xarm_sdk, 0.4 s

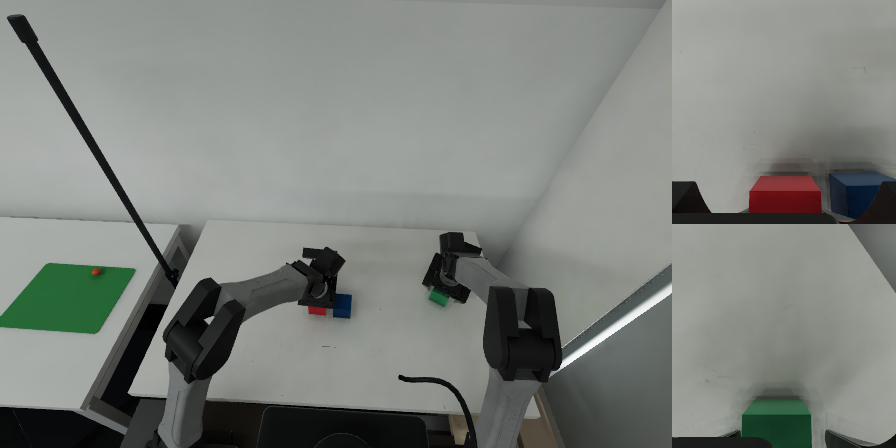R 438 -314 30, 42 -24 -88, -48 -88 1, 74. L 379 56 34, 50 -1 -87, -5 -100 -2, 45. Camera -85 -8 853, 69 2 -72, 5 -100 2
right.set_servo_cartesian([437.7, -313.7, 29.9, 179.2, -28.8, -28.2])
right.set_gripper_position(850)
left.set_servo_cartesian([378.8, 55.9, 33.8, -178.8, -29.9, -3.5])
left.set_gripper_position(522)

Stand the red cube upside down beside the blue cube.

right.set_servo_cartesian([444.3, -313.8, 23.3, 179.2, -28.5, -28.0])
right.set_gripper_position(843)
left.set_servo_cartesian([379.5, 58.2, 27.6, -179.6, -29.4, -3.0])
left.set_gripper_position(33)
